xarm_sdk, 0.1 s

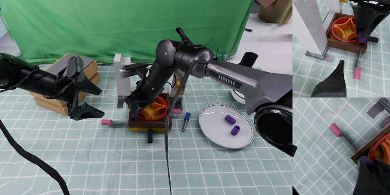R 365 49 92, 0 39 -92, 67 -68 -29, 19. L 350 161 133, 19 -75 -64, -97 -24 0, 83. Camera 12 29 517, 69 -2 -73, 1 -100 3
right.set_servo_cartesian([365.2, 49.3, 91.9, -162.5, -14.9, 40.0])
right.set_gripper_position(161)
left.set_servo_cartesian([350.2, 160.7, 133.2, -179.9, -50.5, -76.0])
left.set_gripper_position(716)

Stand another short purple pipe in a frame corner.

right.set_servo_cartesian([362.8, 50.6, 82.0, -162.1, -15.1, 39.9])
right.set_gripper_position(0)
left.set_servo_cartesian([350.1, 160.8, 133.1, -179.9, -50.4, -76.0])
left.set_gripper_position(709)
